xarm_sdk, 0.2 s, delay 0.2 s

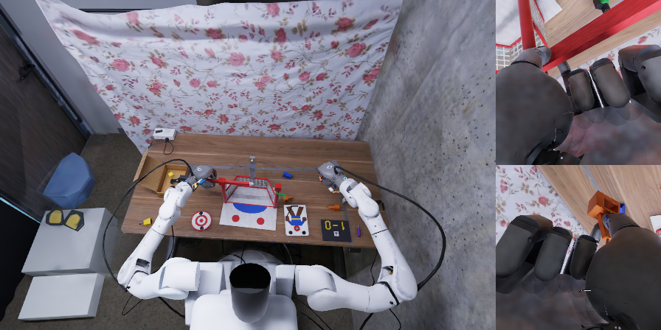R 528 -348 290, 30 -10 -95, -94 -18 -28, 5, tips -33 -154 230, -35 -168 231, -13 -139 139, 5 -144 129, 24 -149 124. L 527 187 236, 15 -26 -95, 99 8 13, 9, tips -50 158 220, -51 176 222, -25 148 130, -6 152 122, 13 163 111. Camera -184 -19 1426, 56 3 -82, 3 -100 -1
right.set_servo_cartesian([527.7, -348.1, 290.0, -163.8, -8.6, -81.5])
right.set_gripper_position(42)
right.move_thumb(-33.4, -154.4, 229.7)
right.move_index(-35.4, -167.7, 230.7)
right.move_middle(-12.9, -138.7, 139.4)
right.move_ring(4.9, -143.6, 129.3)
right.move_little(24.0, -148.7, 123.8)
left.set_servo_cartesian([526.9, 187.2, 235.5, 172.3, 15.8, 92.7])
left.set_gripper_position(83)
left.move_thumb(-50.1, 158.5, 220.0)
left.move_index(-51.4, 176.4, 221.9)
left.move_middle(-24.9, 147.9, 130.1)
left.move_ring(-5.6, 151.8, 121.9)
left.move_little(12.6, 162.6, 111.0)

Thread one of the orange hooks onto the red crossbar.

right.set_servo_cartesian([528.3, -240.8, 342.1, -158.0, -26.1, -62.4])
right.set_gripper_position(0)
left.set_servo_cartesian([527.1, 187.4, 235.7, 172.4, 15.8, 92.7])
left.set_gripper_position(0)
left.move_thumb(-50.2, 158.3, 220.1)
left.move_index(-51.1, 175.8, 221.7)
